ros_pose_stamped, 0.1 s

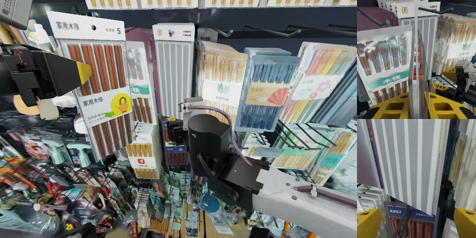R 288 -36 1100, 97 21 -8, 21 -98 2, 69. L 183 151 1288, 78 -60 -19, -61 -79 1, 9. Camera -62 -26 1365, 79 3 -61, 2 -100 -1
right_pose: {position: {x: 0.2878, y: -0.0363, z: 1.0998}, orientation: {x: -0.728, y: -0.084, z: -0.677, w: 0.067}}
right_gripper: {position: 0.0686}
left_pose: {position: {x: 0.1829, y: 0.1510, z: 1.2878}, orientation: {x: 0.731, y: -0.243, z: 0.602, w: 0.210}}
left_gripper: {position: 0.0090}

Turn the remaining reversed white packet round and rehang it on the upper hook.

right_pose: {position: {x: 0.2867, y: -0.0335, z: 1.0998}, orientation: {x: -0.727, y: -0.088, z: -0.677, w: 0.071}}
right_gripper: {position: 0.0687}
left_pose: {position: {x: 0.1808, y: 0.1465, z: 1.2928}, orientation: {x: 0.723, y: -0.254, z: 0.603, w: 0.222}}
left_gripper: {position: 0.0000}
